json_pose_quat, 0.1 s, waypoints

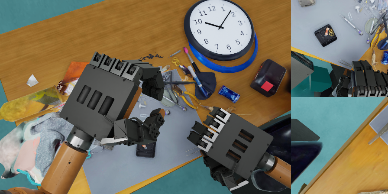R 512 -96 40, 15 5 -99, -94 -31 -15, 31, tips -95 -78 145, -90 -106 148, -66 -124 146, -37 -91 42, -18 -109 35. L 588 58 252, -11 -71 -70, 99 -3 -13, 33, tips -96 78 145, -91 108 145, -68 125 143, -37 90 42, -19 109 35. Camera 444 150 760, 29 -12 -95, -10 -99 10
{"right": {"position": [0.512, -0.096, 0.040], "rotation": [0.063, -0.808, 0.585, -0.046], "gripper": 0.031, "thumb": [-0.095, -0.078, 0.145], "index": [-0.090, -0.106, 0.148], "middle": [-0.066, -0.124, 0.146], "ring": [-0.037, -0.091, 0.042], "little": [-0.018, -0.109, 0.035]}, "left": {"position": [0.588, 0.058, 0.252], "rotation": [0.226, 0.644, 0.657, -0.318], "gripper": 0.033, "thumb": [-0.096, 0.078, 0.145], "index": [-0.091, 0.108, 0.145], "middle": [-0.068, 0.125, 0.143], "ring": [-0.037, 0.090, 0.042], "little": [-0.019, 0.109, 0.035]}}

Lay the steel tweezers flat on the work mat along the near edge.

{"right": {"position": [0.513, -0.100, 0.038], "gripper": 0.030, "thumb": [-0.095, -0.077, 0.145], "index": [-0.090, -0.107, 0.148], "middle": [-0.067, -0.125, 0.146], "ring": [-0.038, -0.091, 0.042], "little": [-0.019, -0.109, 0.035]}, "left": {"position": [0.589, 0.057, 0.251], "gripper": 0.032, "thumb": [-0.095, 0.078, 0.145], "index": [-0.091, 0.108, 0.144], "middle": [-0.068, 0.125, 0.141], "ring": [-0.037, 0.091, 0.042], "little": [-0.019, 0.110, 0.035]}}
